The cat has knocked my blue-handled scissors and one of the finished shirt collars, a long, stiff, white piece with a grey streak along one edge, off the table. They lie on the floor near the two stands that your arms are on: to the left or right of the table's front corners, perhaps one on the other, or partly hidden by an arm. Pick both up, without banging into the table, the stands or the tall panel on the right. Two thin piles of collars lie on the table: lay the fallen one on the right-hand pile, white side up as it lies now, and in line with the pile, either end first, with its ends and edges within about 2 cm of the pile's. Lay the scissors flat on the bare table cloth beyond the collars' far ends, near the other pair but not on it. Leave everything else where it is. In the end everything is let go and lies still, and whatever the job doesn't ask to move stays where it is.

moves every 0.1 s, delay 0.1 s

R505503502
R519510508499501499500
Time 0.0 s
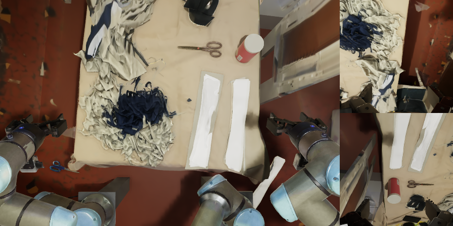C585 R591715266499587549400498501088 L412716266501587549400501500087

R540523516497502498500
R563537521495504498500
R583552522494505498500
R598566518493506497500
R609582510491506497500
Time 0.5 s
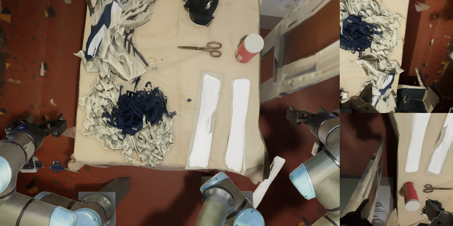C585 R616730273504590544400501506088 L412716266501587549400501500087

R615596498490507498500
R615608483489507499500
R572572484493505499500
R568579473493504499500
R569592460492505500500
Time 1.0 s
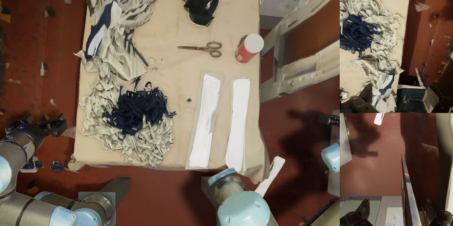C585 R660769268510595530401505515088 L412716266501587549400501500087

R561584463492504501500
R549584456492504501500
R545594444492504501500
R538584448493504502500
R525578446494504502500
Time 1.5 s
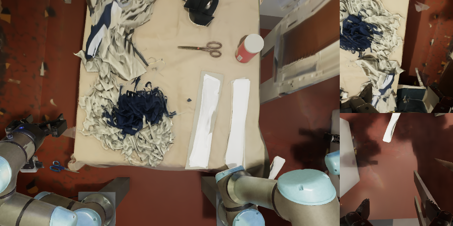C585 R685810246510598517403506522088 L412716266501587549400501500087

R516583439493504503500
R513611417491506504500
R499597423492505505500
R488583431493504505500
R482569442494503505500
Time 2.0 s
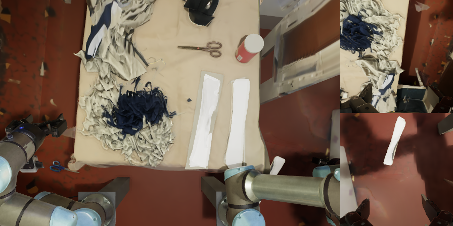C585 R689850216505600506404503528088 L412716266501587549400501500087

R480554454495502504500
R483539466497502503500
R489523480
R495510491
R498502498
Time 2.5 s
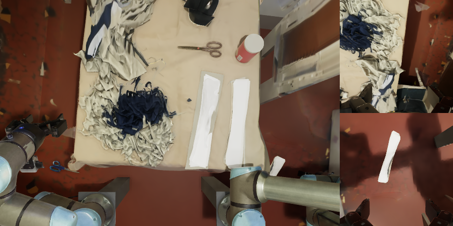C585 R681870199500600500405500531088 L412716266501587549400501500087

hold
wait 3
R503502499
R510509498
R521521495499501500500
R531534492499502500500
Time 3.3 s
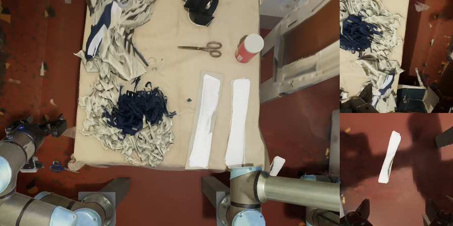C585 R683872198500600500405500531088 L412716266501587549400501500087

R538546489500503500500
R543558486500504500500
R545570484500504500500
R545581481500505500500
R540591478500505501500
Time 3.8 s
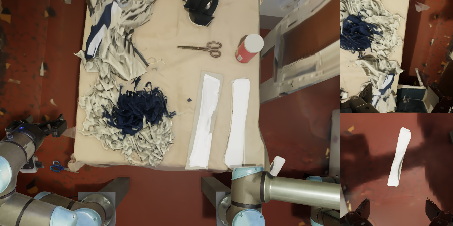C585 R701896192500600500407500536088 L412716266501587549400501500087

R535599476500505501500
R526606476500505501500
R516611475500506500500
R505614476500506500500
R494613477500506500500
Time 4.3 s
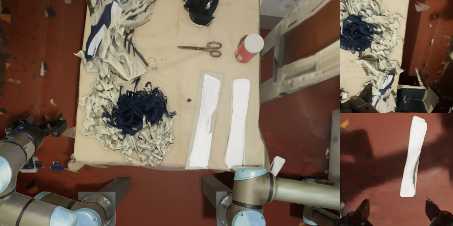C585 R714942180500600499410500544088 L412716266501587549400501500087

R484610479500505500500
R475604482500505500500
R466598485500505501500
R461588489501505501500
R458578492501505501500
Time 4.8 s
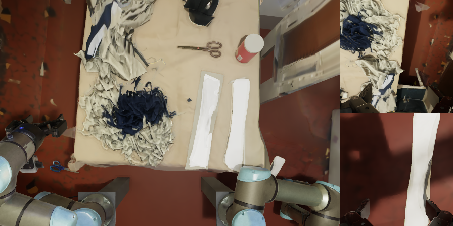C585 R706989172500600499414500551088 L412716266501587549400501500087

R458567495500504500500
R460555497500503500500
R465543498500503500500
R474531500
R483519501
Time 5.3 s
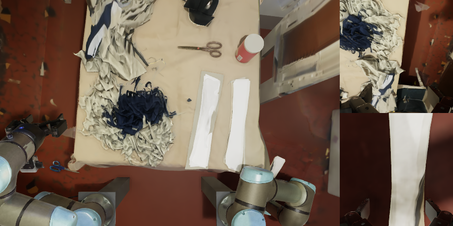C585 R689999171500600500417500556088 L412716266501587549400501500087

R492509501
R496503500
hold
R498501500
R498501501
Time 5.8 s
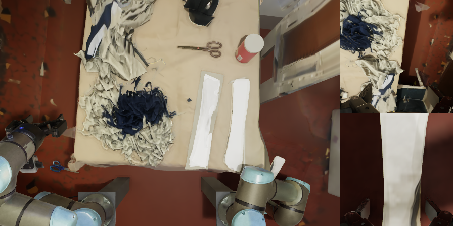C585 R686999171500600500417500556088 L412716266501587549400501500087

R498501501
R498501501
hold
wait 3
R497504499
R491512498
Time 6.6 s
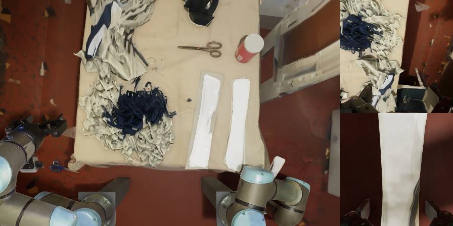C585 R686999171500600500417500556088 L412716266501587549400501500087

R489515497
R493510498
R497503499
hold
hold
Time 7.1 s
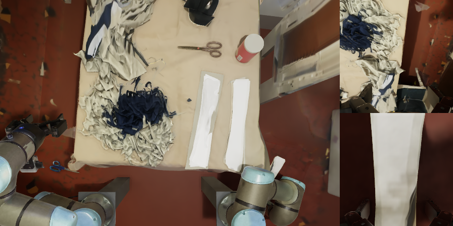C585 R683999171500600500417500556088 L412716266501587549400501500087

hold
R500499499500500500493
R500499500500500500493
R501499500500500500493
R500500500
hold
R500499500
hold
R500492500
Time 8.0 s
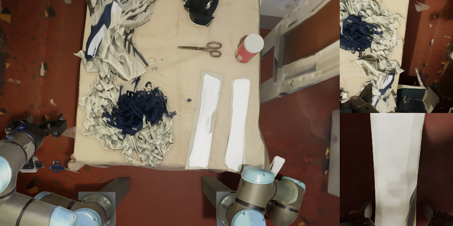C585 R682999171500600500417500556081 L412716266501587549400501500087

R502484499
R502463500
R502448499
R503459499
R503482499
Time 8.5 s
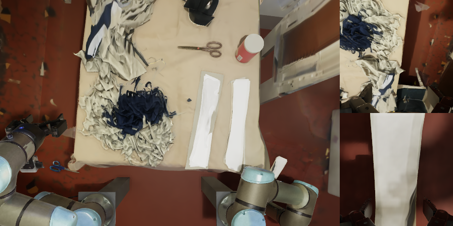C585 R682999171499600500417499556081 L412716266501587549400501500087

hold
hold
hold
R499488501
R499474501
R502452500
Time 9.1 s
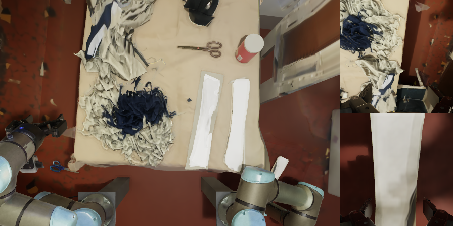C585 R681999171499600500417499556081 L412716266501587549400501500087

R504441499
R503434499
R503434499
R503434499
R503433499
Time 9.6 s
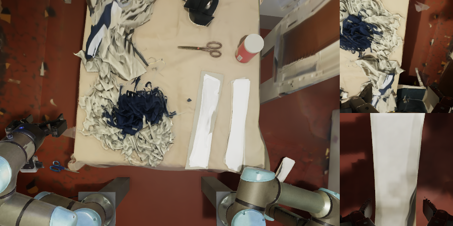C585 R681979171499600500417499556081 L412716266501587549400501500087

R503433500
R503433500
R503434500
R502433499
R503434499
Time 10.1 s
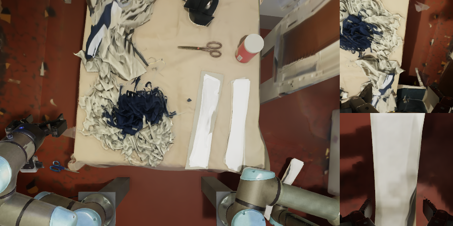C585 R682949171499600500417499556081 L412716266501587549400501500087

R503433499
R503433500
R501433500
R501434500
R501434500
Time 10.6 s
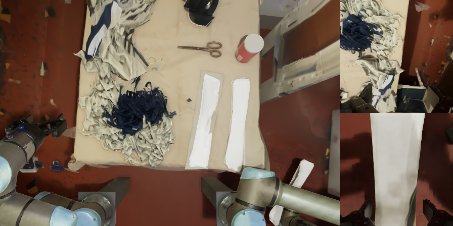C585 R682919171499600500417499556081 L412716266501587549400501500087

R502434500
R502433500
R501433501500499500500
R499434502500497500500
R496435507500496500500
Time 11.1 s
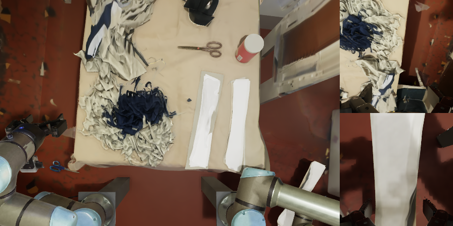C585 R682889171499600500417499556081 L412716266501587549400501500087

R493436512500496499500
R488438519500496499500
R484441523500495499500
R479446530500495500500
R476450534500495500500
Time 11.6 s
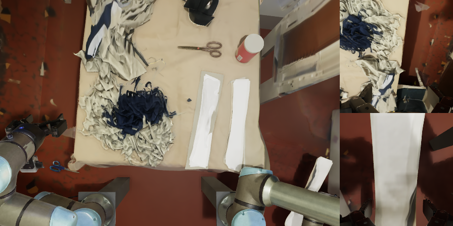C585 R677861178500600500413500550081 L412716266501587549400501500087

R472455539500495500500
R470458541500494500500
R468461542500494500500
R468461542500494500500
R466461541500494499500
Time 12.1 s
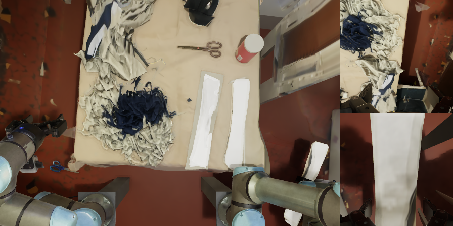C585 R665842197499600500409499542081 L412716266501587549400501500087

R466462540500494499500
R463462539500493499500
R463462538500494500500
R461461536500494500500
R460462535500494500500
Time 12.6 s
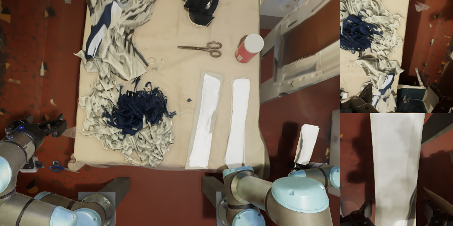C585 R649825215499600500405499532081 L412716266501587549400501500087

R460462533500494499500
R459461533500494499500
R458461531500494499500
R457461531500494500500
R456461529500495500500
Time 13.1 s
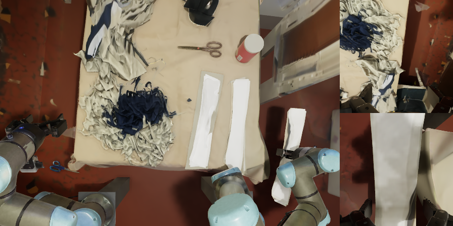C585 R630808231500600500403500523081 L412716266501587549400501500087

R456461529500496500500
R456461528500496499500
R455462528500496499500
R455461527500496500500
R454462527500497500500
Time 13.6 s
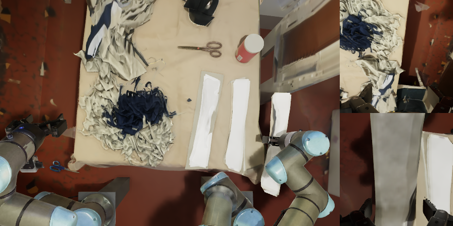C585 R610790245500600500401500517081 L412716266501587549400501500087

R471475518
R488489508
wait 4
R499504503
R494516510
R486533519
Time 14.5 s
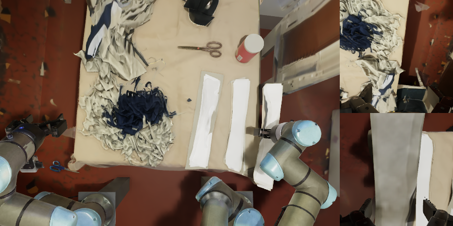C585 R601783251500600500401500515081 L412716266501587549400501500087

R476549524
R468558525
R463561521
R462557514
R466547507
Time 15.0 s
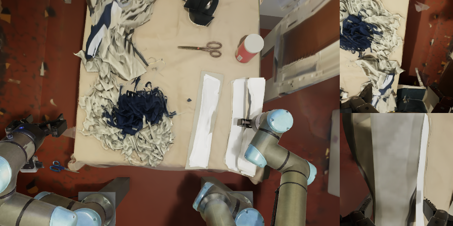C585 R590806262500600500401500515081 L412716266501587549400501500087

R476530503
R489513501
R497504500
hold
hold
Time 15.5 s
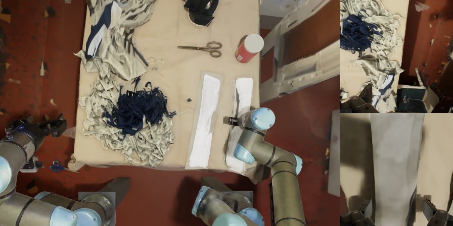C585 R582816264500600500401500514081 L412716266501587549400501500087

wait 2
R500506499
R500517499
R500521499
R500514499
R500504500
hold
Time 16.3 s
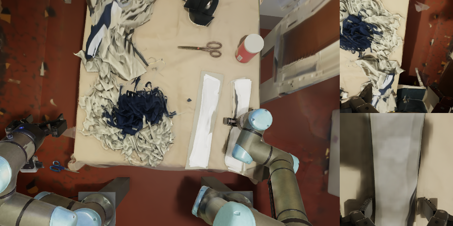C585 R582821264500600500401500515081 L412716266501587549400501500087

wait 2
R500499500500500500507
R500499500500500500507
R500494500500500500507
R500490500
R500477501
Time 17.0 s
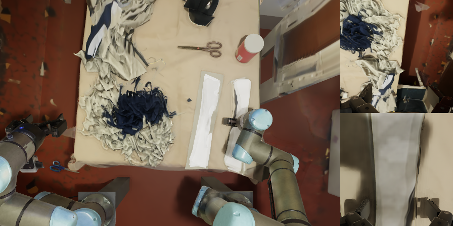C585 R582820263500600500401500515088 L412716266501587549400501500087

R500468501
R501451501
R500443500
R500435501
R500436501
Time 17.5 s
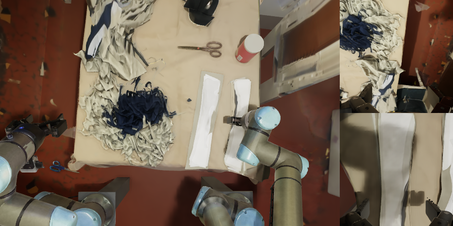C585 R582802263500600500401500515088 L412716266501587549400501500087

R500459501
R500482500
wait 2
L498502503500498500500
L493510510499494498500
L485522521497486496500
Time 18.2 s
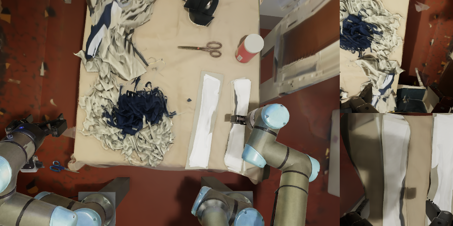C585 R582789264500600500401500515088 L411717267501587549400501499087

L475536531495479494500
L463550538495471492500
L449564540494466491500
L434579537494460489500
L421592528494456488500
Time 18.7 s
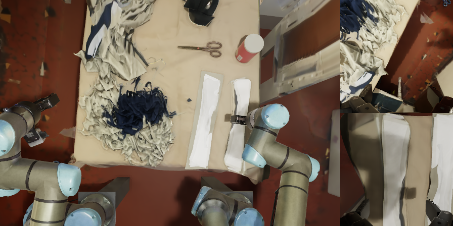C585 R582789264500600500401500515088 L397737282492591540409510459087

L410605514494452487500
L402615496494449487500
L399623476494447487500
L435580477497465492500
L439582464497465492500
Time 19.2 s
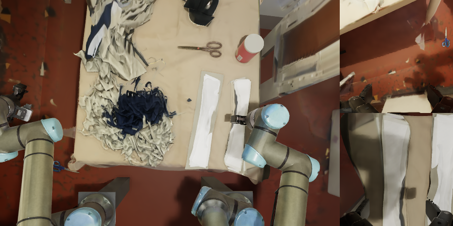C585 R582789264500600500401500515088 L356785285486597522466516408087

L438592447497460492500
L445583451497465492500
L455578442498466493500
L460584429498463492500
L465576434497467493500
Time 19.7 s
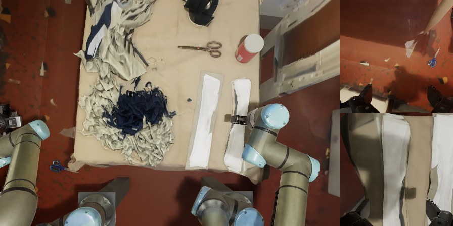C585 R582789264500600500401500515088 L331821265488599511520514403087

L477568434498469494500
L484567428498468494500
L486586403498458492500
L498571415498464493500
L505556430498470495500
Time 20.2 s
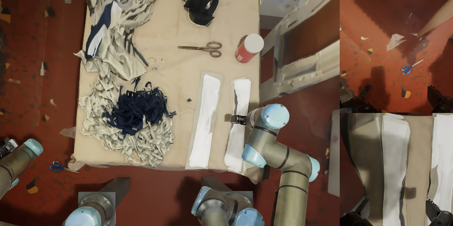C585 R582789264500600500401500515088 L320856230496600503570505429087

L508540448498478496500
L506524468499487497500
L503511486500495498500
L501503496
hold
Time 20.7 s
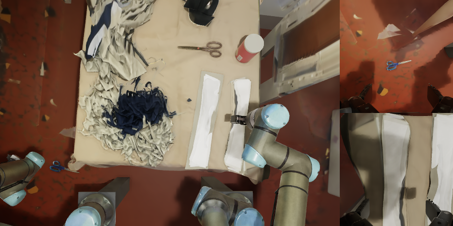C585 R582789264500600500401500515088 L321870212501600500586500450087

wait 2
L499502501500499500500
L495507503500496500500
L488516507500493500500
L482525510500489500500
L477535513500486500500
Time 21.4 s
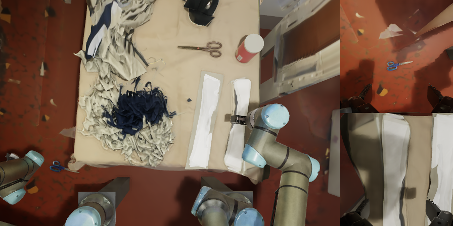C585 R582789264500600500401500515088 L319873213501600500589500454087

L473544514500482500500
L470553515500479500500
L470561514500476500500
L471570513500474500500
L472578510500473500500
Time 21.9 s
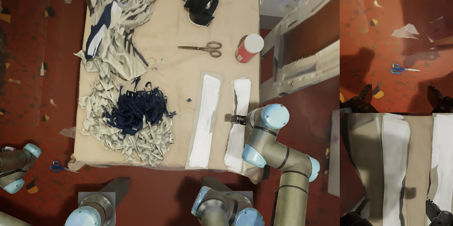C585 R582789264500600500401500515088 L307896221501600500599500484087

L476584507500471500500
L480589503500470500500
L486593500500469500500
L492596495499469500500
L499597490499469500500
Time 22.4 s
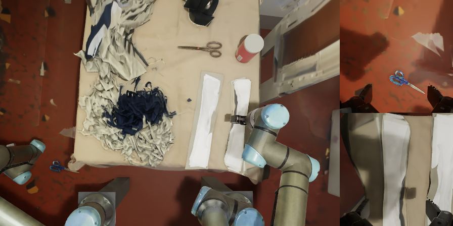C585 R582789264500600500401500515088 L297935223500600501595500530087

L506596486500469500500
L512594482500469500500
L518590479500470500500
L522584477500471500500
L527577475500473500500
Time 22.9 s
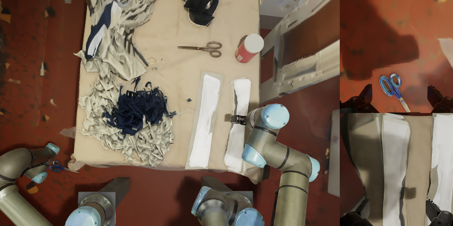C585 R582789264500600500401500515088 L301977216500600500570500571087

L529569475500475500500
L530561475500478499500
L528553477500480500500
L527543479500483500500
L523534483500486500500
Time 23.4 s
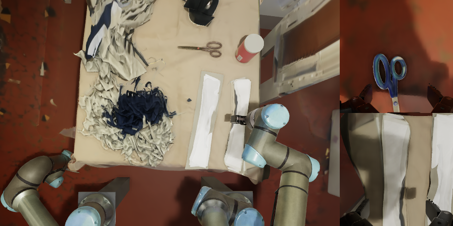C585 R582789264500600500401500515088 L313999205500600500540500591087

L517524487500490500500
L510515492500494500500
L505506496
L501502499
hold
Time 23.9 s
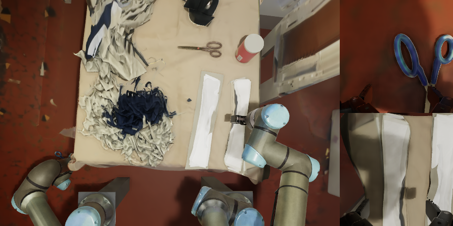C585 R582789264500600500401500515088 L318999200500600500529500596087

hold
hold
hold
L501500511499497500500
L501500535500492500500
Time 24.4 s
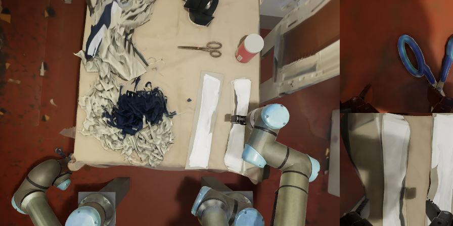C585 R582789264500600500401500515088 L318999201500600500529500596087

L503500557500488500500
L503499555500489500500
L504500530500494500500
L501500508
hold
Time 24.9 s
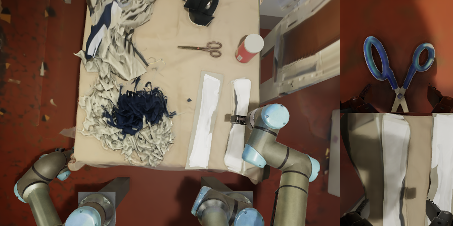C585 R582789264500600500401500515088 L321999218500600500516500599087

hold
hold
L500505500
L500514500
L501517500
L501511500
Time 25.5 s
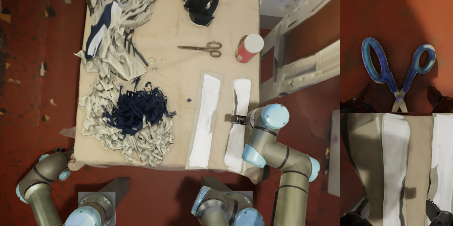C585 R582789264500600500401500515088 L320999218500600500516500599087

L501503500
hold
hold
hold
L500500500500499499460
L499500500500499500460
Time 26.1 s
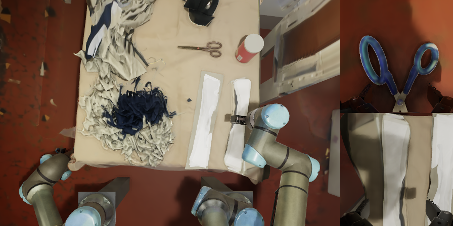C585 R582789264500600500401500515088 L321999218500600500516500599087

L499500500500500500460
L498500501500500500460
L500500500500500500460
L500500500500500500460
L501500499500500500467
